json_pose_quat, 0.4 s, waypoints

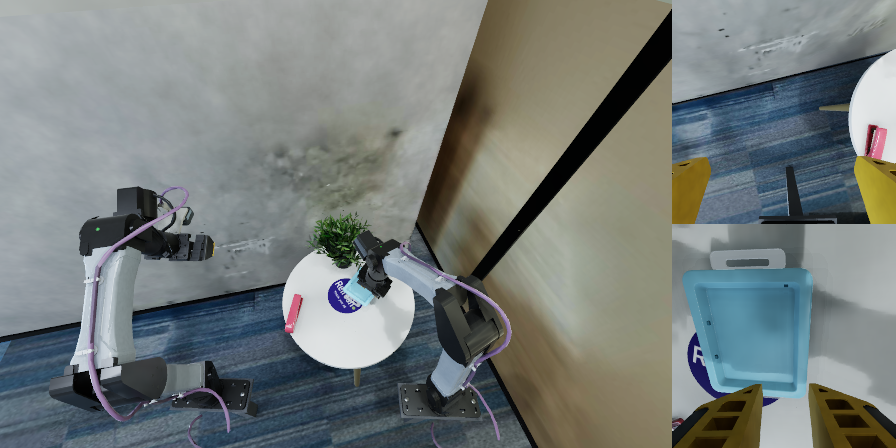R 292 -136 74, 11 6 -99, -59 -80 -12, 27. L 279 352 302, 46 -1 -89, 1 -100 2, 93. Camera -110 -50 884, 64 3 -77, 3 -100 -2
{"right": {"position": [0.292, -0.136, 0.074], "rotation": [0.048, -0.947, 0.315, -0.043], "gripper": 0.027}, "left": {"position": [0.279, 0.352, 0.302], "rotation": [0.009, 0.971, 0.005, 0.239], "gripper": 0.093}}

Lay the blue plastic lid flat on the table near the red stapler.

{"right": {"position": [0.287, -0.135, 0.070], "rotation": [0.040, -0.948, 0.315, -0.032], "gripper": 0.026}}
